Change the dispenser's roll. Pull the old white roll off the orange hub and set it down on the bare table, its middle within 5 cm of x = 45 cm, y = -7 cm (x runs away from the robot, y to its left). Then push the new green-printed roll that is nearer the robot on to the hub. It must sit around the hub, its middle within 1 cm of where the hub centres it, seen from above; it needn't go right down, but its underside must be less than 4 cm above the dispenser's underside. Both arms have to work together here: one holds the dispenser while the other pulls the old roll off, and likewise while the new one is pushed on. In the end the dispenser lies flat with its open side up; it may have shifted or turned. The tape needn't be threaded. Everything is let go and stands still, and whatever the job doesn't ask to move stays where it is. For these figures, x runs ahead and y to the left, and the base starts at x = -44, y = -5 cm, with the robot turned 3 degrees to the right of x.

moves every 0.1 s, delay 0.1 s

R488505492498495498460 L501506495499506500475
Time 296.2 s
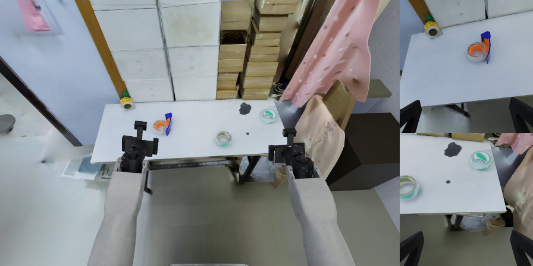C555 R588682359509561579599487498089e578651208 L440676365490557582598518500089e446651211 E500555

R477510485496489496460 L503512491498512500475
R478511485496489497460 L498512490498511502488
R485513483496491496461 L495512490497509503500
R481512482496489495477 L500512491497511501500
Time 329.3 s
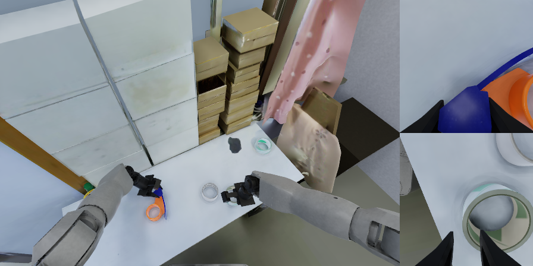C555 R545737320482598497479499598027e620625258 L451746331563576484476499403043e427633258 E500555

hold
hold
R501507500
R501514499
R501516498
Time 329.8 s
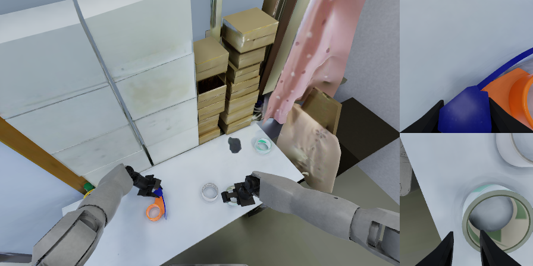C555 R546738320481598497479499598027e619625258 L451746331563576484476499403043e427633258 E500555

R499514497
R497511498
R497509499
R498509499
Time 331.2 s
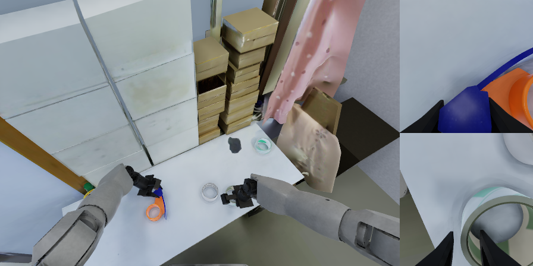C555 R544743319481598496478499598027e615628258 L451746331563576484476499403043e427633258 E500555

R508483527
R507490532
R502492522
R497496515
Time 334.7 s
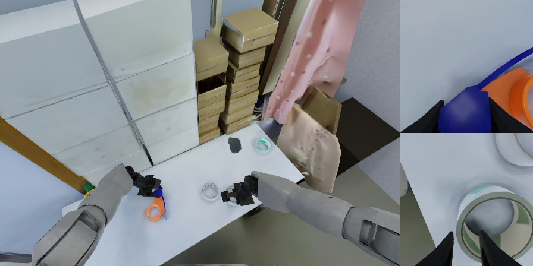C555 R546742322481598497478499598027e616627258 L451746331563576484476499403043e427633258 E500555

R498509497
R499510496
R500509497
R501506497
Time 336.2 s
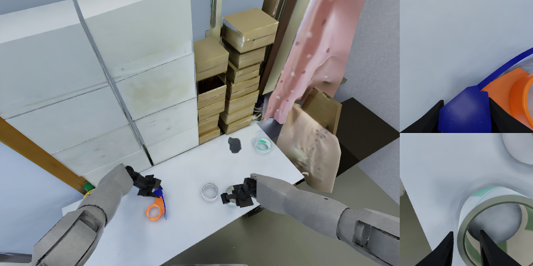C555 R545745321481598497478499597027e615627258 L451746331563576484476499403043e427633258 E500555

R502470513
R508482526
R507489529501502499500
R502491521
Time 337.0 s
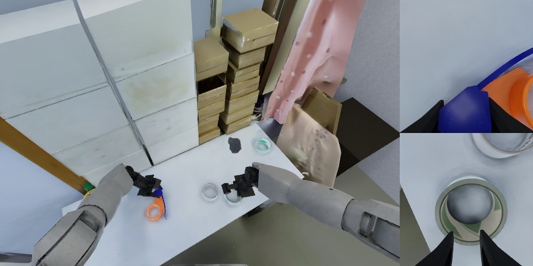C555 R546736330482598497478499598027e616625263 L451746331563576484476499403043e427633258 E500555

R500497511
R499498510
R499498510
R499497510
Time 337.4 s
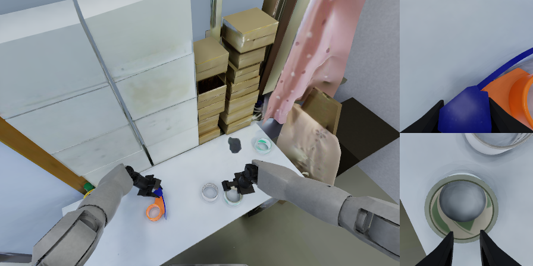C555 R547737333482598497478499598027e614624264 L451746331563576484476499403043e427633258 E500555

R499497508
R499497505
R500498502
R500498502
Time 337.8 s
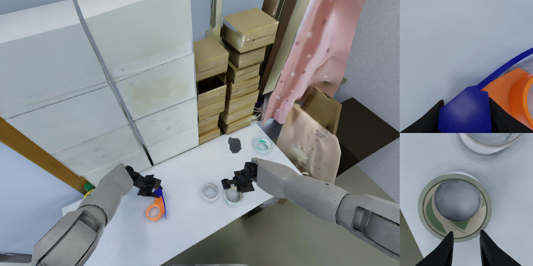C555 R546736334482598497478499598027e613624265 L451746331563576484476499403043e427633258 E500555

R499498502
R499498502
R500498502
R500498502
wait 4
R499503485
R499505471
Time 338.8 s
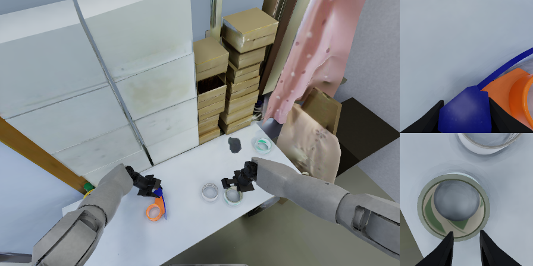C555 R546736334482598497478499598027e614624264 L451746331563576484476499403043e427633258 E500555

R499506470
R504513470
R503515475
R503514479
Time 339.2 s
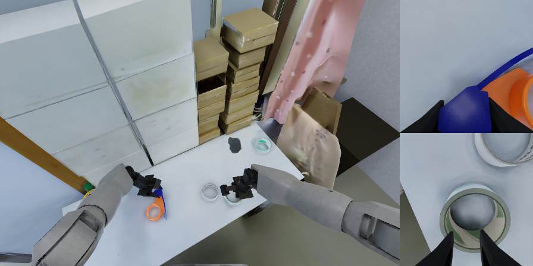C555 R544737326480598497478498598027e616625261 L451746331563576484476499403043e427633258 E500555

R502511483
R501511490
R501511496
R500510498
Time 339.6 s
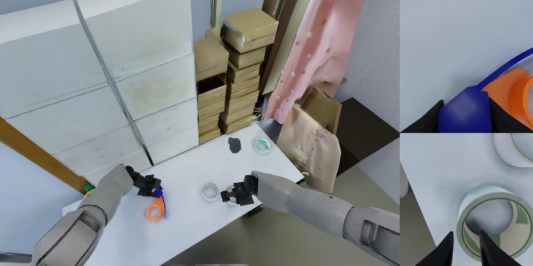C555 R546741322481598497479499598027e616627258 L451746331563576484476499403043e427633258 E500555

R500510497
R498510495
R498511496
R499510496
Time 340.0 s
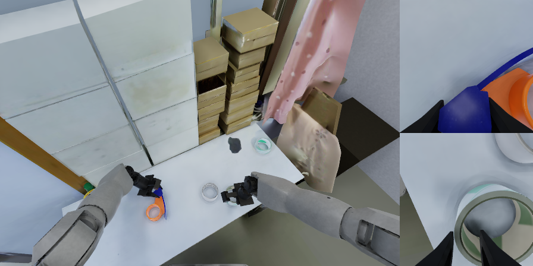C555 R546744322481598497479499598027e615628258 L451746331563576484476499403043e427633258 E500555

R499507496
R499504496
R500503497
R500503497
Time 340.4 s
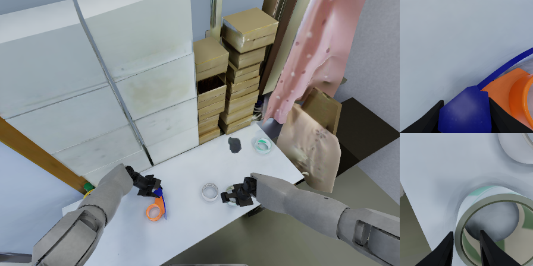C555 R546745322481598497479499598027e614628258 L451746331563576484476499403043e427633258 E500555

R500503497
R500502497
R500501498
hold
hold
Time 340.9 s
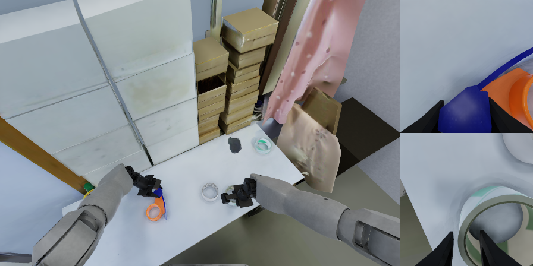C555 R546746321481598497479499598027e615628258 L451746331563576484476499403043e427633258 E500555

hold
R499483501
R500467501
R502470513
R509482527
R507489529
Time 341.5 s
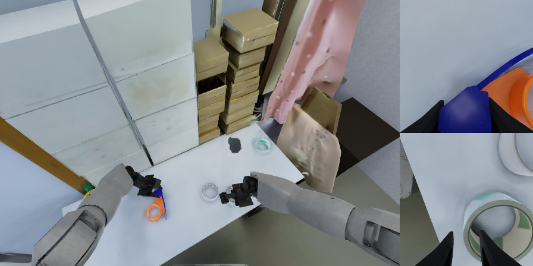C555 R545738322481598496478500597027e618626259 L451746331563576484476499403043e427633258 E500555

R502491520
R498495515
R498498513
R501499513
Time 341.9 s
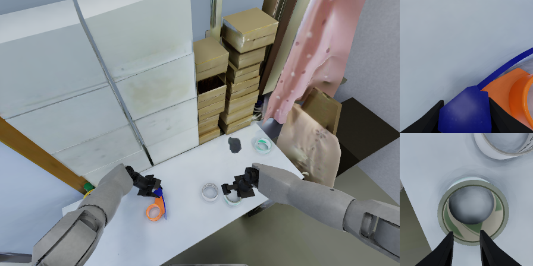C555 R546736329482598497478499598027e616624262 L451746331563576484476499403043e427633258 E500555

R501498512
R500497512
R500497511
R499497510
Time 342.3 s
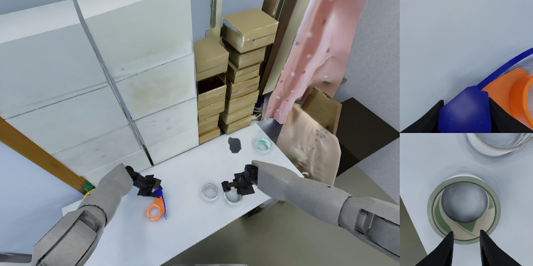C555 R546737332482598497478499597027e614624264 L451746331563576484476499403043e427633258 E500555

R500497510
R500497508
R500497506
R500498503
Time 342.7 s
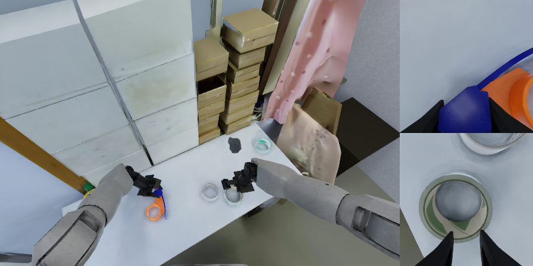C555 R546736334482598497478499597027e613624265 L451746331563576484476499403043e427633258 E500555

R500498502
R500498502
R499498502
R500498502
R500498502
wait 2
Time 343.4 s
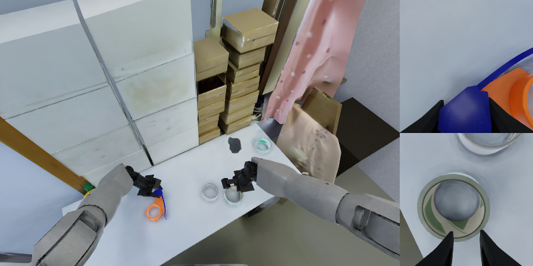C555 R546736335482598497478499598027e613624265 L451746331563576484476499403043e427633258 E500555

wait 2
R499503485
R499505471
R499506470
R504513471498500500500
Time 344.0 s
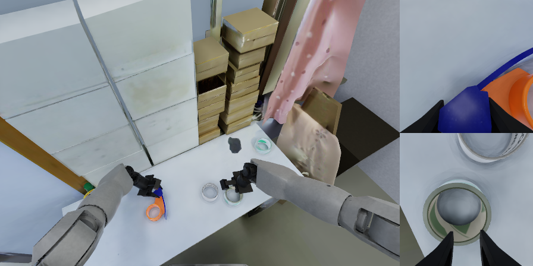C555 R543735329480598497478498598027e615625263 L451746331563576484476499403043e427633258 E500555

R503515475
R502513479
R503511482
R502511489
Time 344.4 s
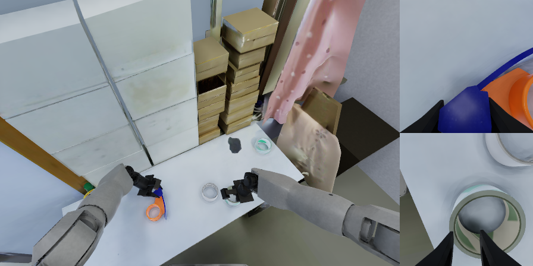C555 R545740322480598496479499598027e617626259 L451746331563576484476499403043e427633258 E500555

R502511495
R501511498
R501511498
R498510496
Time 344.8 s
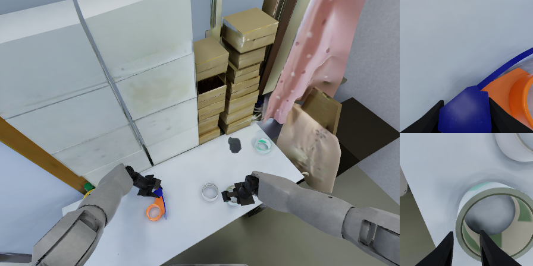C555 R546743322481598497479499598027e616627258 L451746331563576484476499403043e427633258 E500555

R497510496
R498510496
R499507496
R499504496
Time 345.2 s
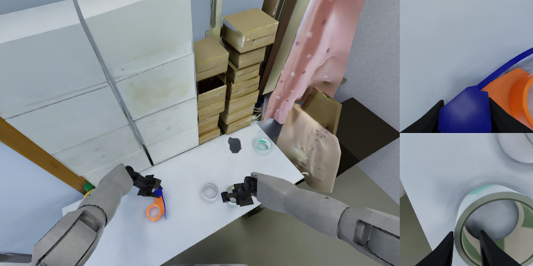C555 R546745322481598497479499598027e614628258 L451746331563576484476499403043e427633258 E500555

R499502497
R500502497
R500502497
R500501498
hold
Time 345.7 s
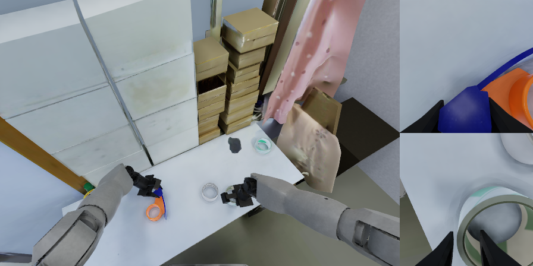C555 R545746321481598496479499598027e614628258 L451746331563576484476499403043e427633258 E500555

hold
hold
R500502499500500500491
R501504497500500500491
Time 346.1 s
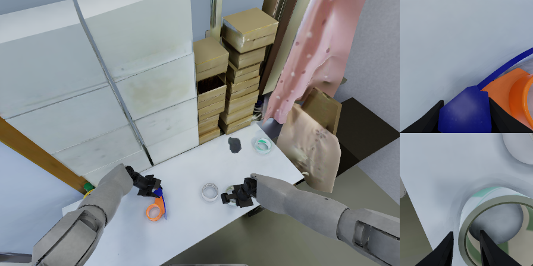C555 R545746321481598497479499598024e614628258 L451746331563576484476499403043e427633258 E500555

R501504497500500500477
R500502497500500500482
R500501498500500500491
R500501498500500500491
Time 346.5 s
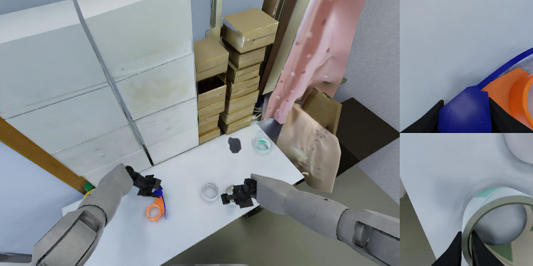C555 R546747320481598497479499598010e615628257 L451746331563576484476499403043e427633258 E500555

R500501498500500500491
R500485498
R500468498
R495460499
R495463502
R482474501
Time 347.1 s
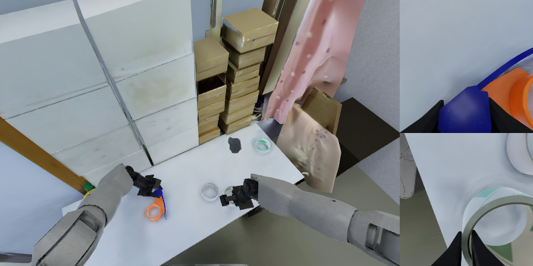C555 R543738316481598496478500598010e619626257 L451746331563576484476499403043e427633258 E500555

R468484499502500501491
R470492497
R464494496502499502491
R465497495
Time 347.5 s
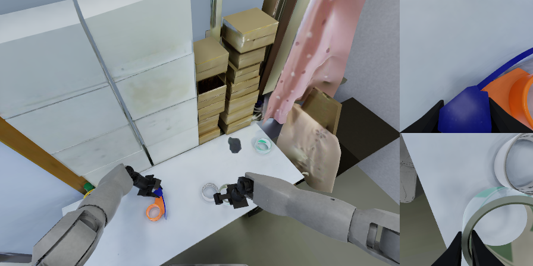C555 R534732317481598498479498598010e617627258 L451746331563576484476499403043e427633258 E500555

R463498493502500501491
R458498491
R458498490502499501491
R460498492502500501491e476513496
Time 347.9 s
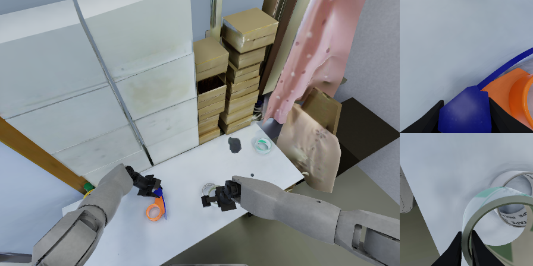C555 R520732313480598501479495598010e610630258 L451746331563576484476499403043e427633258 E500555

R461498493502500501491e476513496
R460499489501500501491
R460498492502500501491
R461497495503500501491
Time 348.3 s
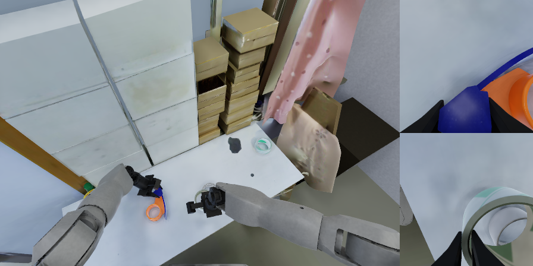C555 R504732308479598503478492597010e601635257 L452746331563576484476499403043e427633258 E500555

R461498494
R462498493502500501491
R461498494503500501491
R461499491
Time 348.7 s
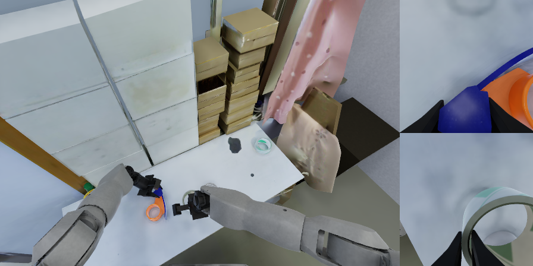C555 R490731307478597508479488597010e590638256 L452746331563576484476499403043e427633258 E500555

R461499490501500501491e469509492
R460497493502500502491e469509490
R460499489501500502491
R461499491502500501491
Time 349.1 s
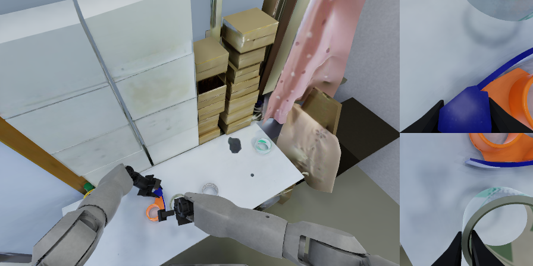C555 R476732302477597509478486597010e579641254 L452746331563576484476499403043e427633258 E500555

R461497493
R460496494
R461497494
R475497497e476502493
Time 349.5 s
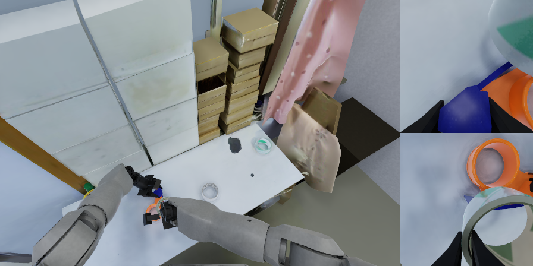C555 R464732300477597511479484596010e569642252 L452746331563576484476499403043e427633258 E500555

R478497497e479502492
R479501493
R481502495
R481499497
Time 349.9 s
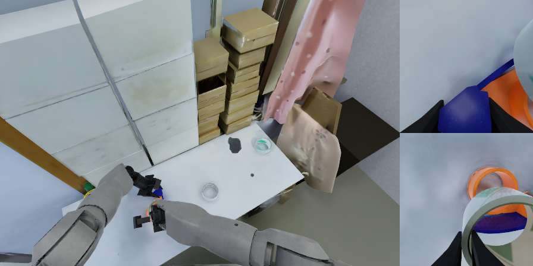C555 R456733298478597511478484596010e560642250 L452746331563576484476499403043e427633258 E500555

R483498498
R488497499
R493501500
R496505501
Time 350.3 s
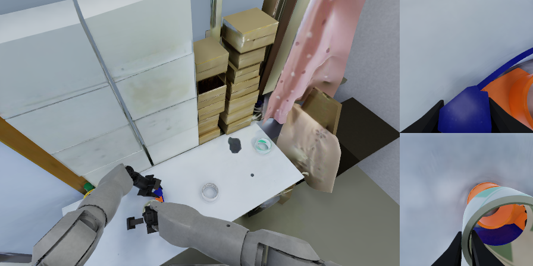C555 R450732296477597511478484596010e555642249 L452746331563576484476499403043e427633258 E500555

R498507500e491501492
R495505499e490501492
R493505497
R493503499
